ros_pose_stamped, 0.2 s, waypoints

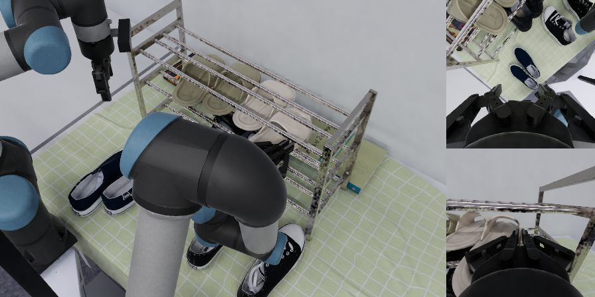R 524 -121 259, 98 -17 -9, -16 -98 8, 8. L 329 291 364, -2 0 -100, -69 -73 1, 85. Camera -90 -412 1065, 49 40 -78, 63 -78 0
right_pose: {position: {x: 0.5236, y: -0.1212, z: 0.2585}, orientation: {x: 0.739, y: -0.033, z: 0.668, w: 0.083}}
right_gripper: {position: 0.0077}
left_pose: {position: {x: 0.3288, y: 0.2912, z: 0.3643}, orientation: {x: 0.929, y: -0.370, z: -0.009, w: 0.001}}
left_gripper: {position: 0.0849}

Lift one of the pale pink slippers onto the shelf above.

right_pose: {position: {x: 0.4981, y: -0.1205, z: 0.2613}, orientation: {x: 0.734, y: -0.039, z: 0.673, w: 0.085}}
right_gripper: {position: 0.0005}
